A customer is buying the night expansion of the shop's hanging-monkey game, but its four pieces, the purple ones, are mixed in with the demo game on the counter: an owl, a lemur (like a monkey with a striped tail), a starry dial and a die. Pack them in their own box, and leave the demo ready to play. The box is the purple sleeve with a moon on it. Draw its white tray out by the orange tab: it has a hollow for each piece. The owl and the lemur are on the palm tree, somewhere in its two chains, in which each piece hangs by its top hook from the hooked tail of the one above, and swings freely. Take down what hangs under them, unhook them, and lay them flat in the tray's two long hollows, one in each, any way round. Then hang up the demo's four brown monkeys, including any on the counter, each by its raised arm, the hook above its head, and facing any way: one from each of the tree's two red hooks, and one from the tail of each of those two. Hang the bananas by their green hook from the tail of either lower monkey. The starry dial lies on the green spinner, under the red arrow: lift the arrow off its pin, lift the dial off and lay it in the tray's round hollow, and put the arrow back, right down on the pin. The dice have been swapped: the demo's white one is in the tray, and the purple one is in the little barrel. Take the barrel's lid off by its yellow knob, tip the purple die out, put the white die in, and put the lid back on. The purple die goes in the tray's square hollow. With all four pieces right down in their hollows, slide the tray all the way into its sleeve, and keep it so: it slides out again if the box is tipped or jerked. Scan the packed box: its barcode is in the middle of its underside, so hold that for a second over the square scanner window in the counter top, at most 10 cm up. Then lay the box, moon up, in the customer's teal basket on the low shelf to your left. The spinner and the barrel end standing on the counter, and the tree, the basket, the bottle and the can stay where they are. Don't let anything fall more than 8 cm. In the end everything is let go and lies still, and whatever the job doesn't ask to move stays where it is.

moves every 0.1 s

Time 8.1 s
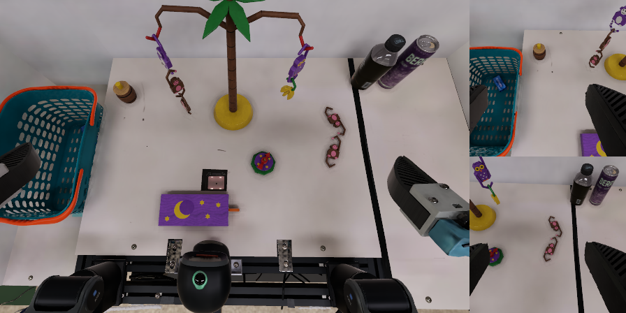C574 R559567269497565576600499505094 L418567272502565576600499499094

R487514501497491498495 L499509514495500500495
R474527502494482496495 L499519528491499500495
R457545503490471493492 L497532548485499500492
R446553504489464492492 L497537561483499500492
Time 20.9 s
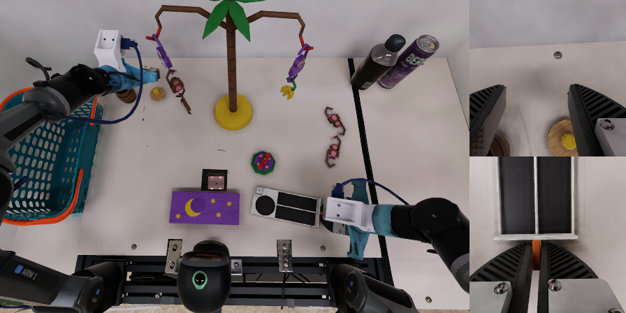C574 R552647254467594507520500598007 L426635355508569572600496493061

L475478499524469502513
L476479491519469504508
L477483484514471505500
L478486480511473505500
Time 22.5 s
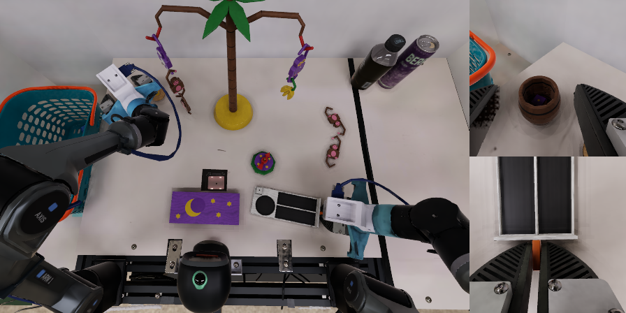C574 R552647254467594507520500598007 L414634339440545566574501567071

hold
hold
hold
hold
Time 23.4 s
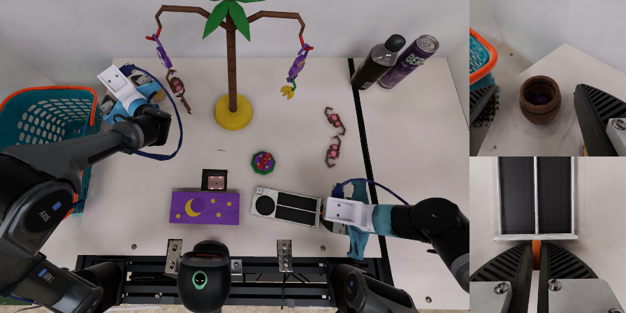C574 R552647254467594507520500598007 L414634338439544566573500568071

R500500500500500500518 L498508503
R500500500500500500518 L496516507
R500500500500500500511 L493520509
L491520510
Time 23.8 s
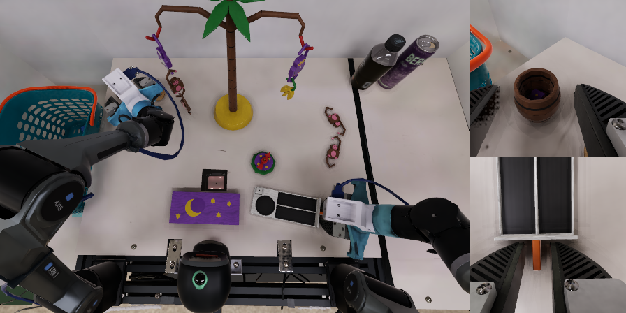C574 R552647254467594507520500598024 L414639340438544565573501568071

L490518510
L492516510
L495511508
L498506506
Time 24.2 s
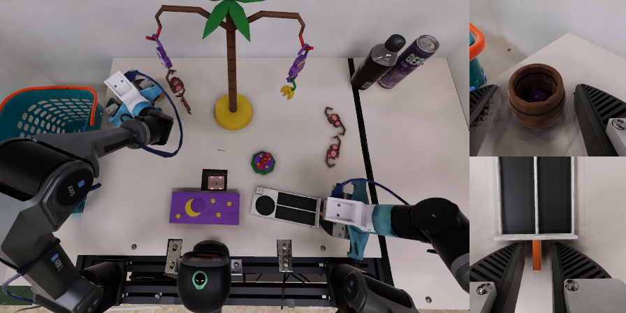C574 R552647254467594507520500598024 L411643342438543565573501569071

R500492500 L499503504499502499495
R500485500 L499502503499502499495
R500480500 L499502502499502499492
R501479500 L499502502499501499492
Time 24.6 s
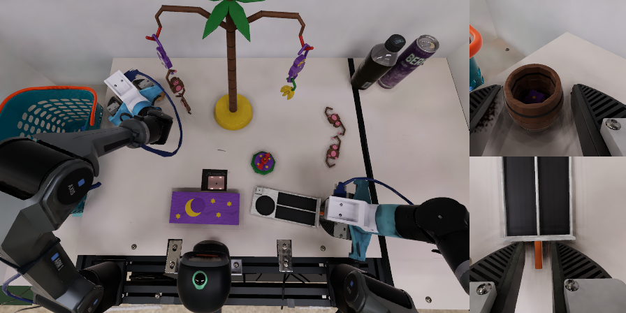C574 R552644254466594507521501598024 L411644342439544566573501568063

R497480507498507498500 L499501501500501499492
R493481515495516498500 L499500500500501500492
R488481522493525498500 L500500500500500500492
R486482525491529498500 L500500499500500500492
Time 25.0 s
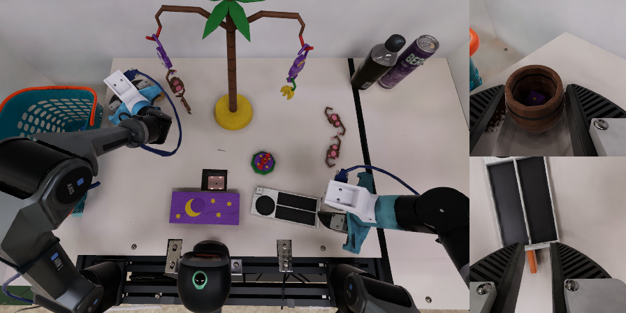C574 R549638259468595507539506592024 L411644343439544566574500568052

R483484526490532497505 L500500499500500500492
R482486526490533497505 L500500499500500500492
R481487527492534496505 L500501499500500500495
R481488528493535496500 L500500499500500500495
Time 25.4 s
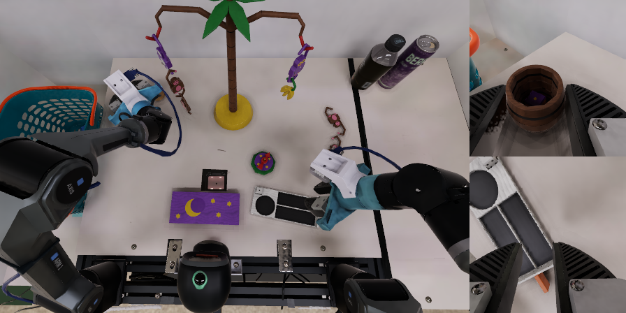C574 R542634265473596505569516570029 L411644343439544566574500567052

R479488529494536495500 L500500499500500500506
R478489529494536495500
R476489529495537495500
R475490529496537495500
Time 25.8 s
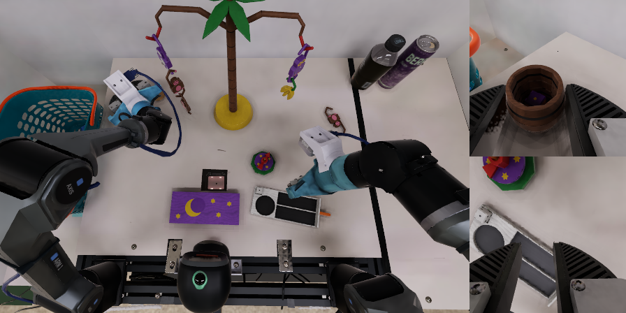C574 R534632273480598505592517535030 L411644343439544566574500567052

R473491528497538495500
R473493526497538494500
R472495524498539494500
R472496523498540493500
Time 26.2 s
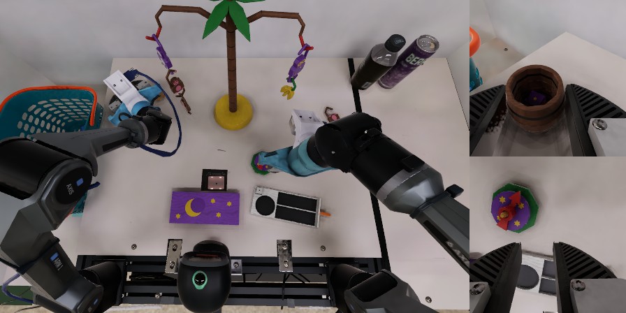C574 R524631281489599507599511492030 L411644343439544566574500567052

R474500521499540492500
R475504521500540492500
R482506518501532492500
R487507515501525493500
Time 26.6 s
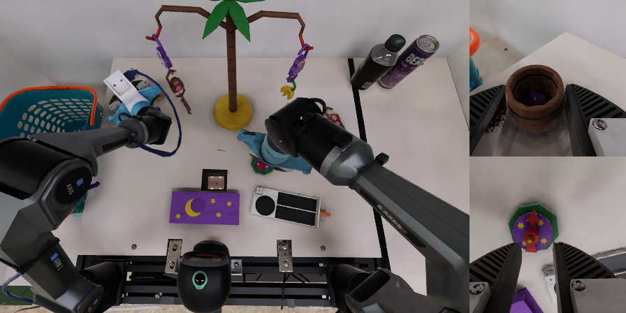C574 R516634286500600506588503452030 L411644343439544566574500567052

R494503510501514495500
R498499506502506497500
R500495504
R500494504
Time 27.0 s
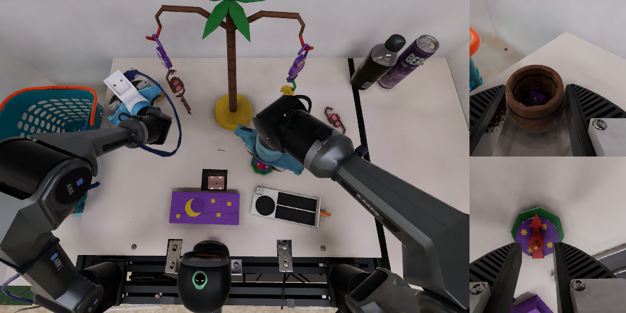C574 R515636287504600505583500444030 L411644343439544566574500567052

R501494504
R500494504
R500495503
R500496502
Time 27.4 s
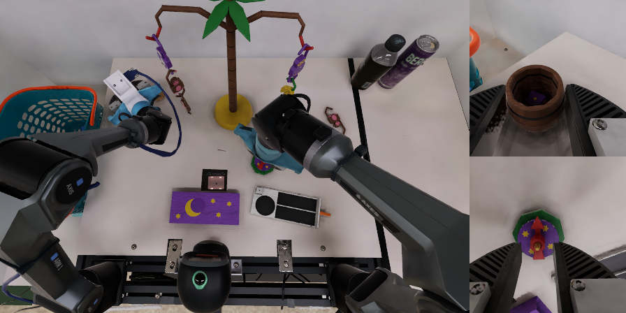C574 R515635288505600507584500445030 L411644343439544566574500567052

R500497501
R500498501
hold
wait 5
R499507499 L500490500499502500500
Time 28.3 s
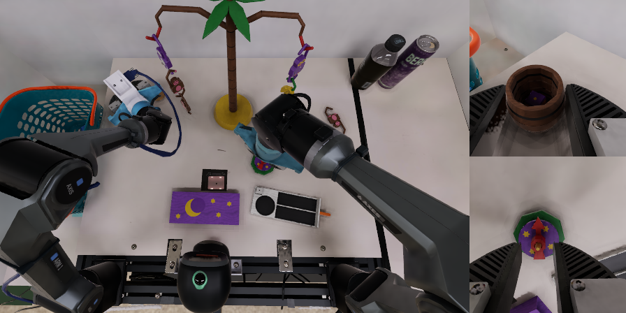C574 R515635288505600507584500445030 L411644343439544566574500567052

R499514499 L500480500498503501500
R499519499 L501476502492515503500
R500522499 L502477503486526506500
R500518499 L503486501482536508500
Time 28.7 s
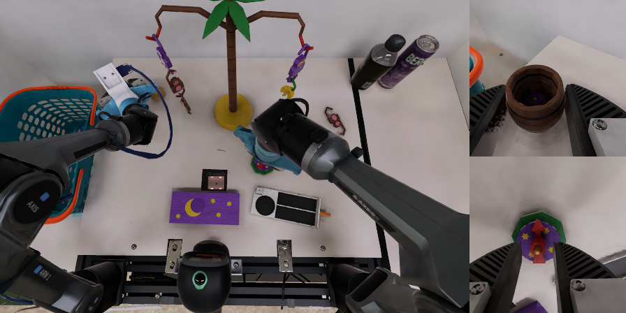C574 R515638288504600508584500445030 L411638342450550571584508554052

R501513499 L505493500480540509500
R501509498499500500495 L508497496480542510500
R501508498499500500495 L509499494481543511500
R501508498499500500492 L510499489482544511500
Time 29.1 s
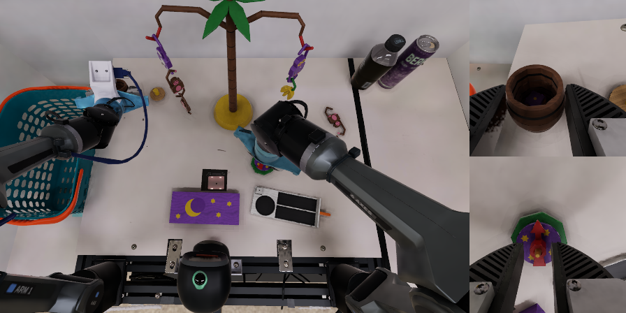C574 R515639288504600508584501445025 L412638340478563574597523509052

R500507498499500500492 L509499486482544511500
R500506498499500500492 L508498481482544512500
R500504498499500500492 L508498478482544512500
R500502499499500500492 L507495477483544512500
